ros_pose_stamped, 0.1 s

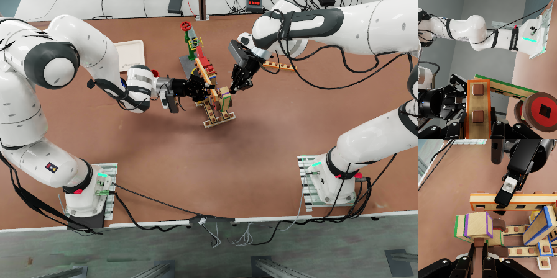R 289 -109 237, -31 48 -82, 94 26 -21, 13. L 300 -26 228, -20 -97 9, -19 -5 -98, 32. Camera -257 11 1030, 39 -1 -92, -5 -100 -1
right_pose: {position: {x: 0.2892, y: -0.1090, z: 0.2369}, orientation: {x: -0.602, y: -0.740, z: -0.091, w: 0.285}}
right_gripper: {position: 0.0126}
left_pose: {position: {x: 0.3003, y: -0.0256, z: 0.2280}, orientation: {x: -0.009, y: -0.674, z: 0.725, w: 0.141}}
left_gripper: {position: 0.0322}

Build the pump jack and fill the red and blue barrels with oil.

right_pose: {position: {x: 0.2888, y: -0.1055, z: 0.2366}, orientation: {x: -0.602, y: -0.740, z: -0.091, w: 0.285}}
right_gripper: {position: 0.0002}
left_pose: {position: {x: 0.3003, y: -0.0255, z: 0.2279}, orientation: {x: -0.009, y: -0.674, z: 0.725, w: 0.142}}
left_gripper: {position: 0.0000}
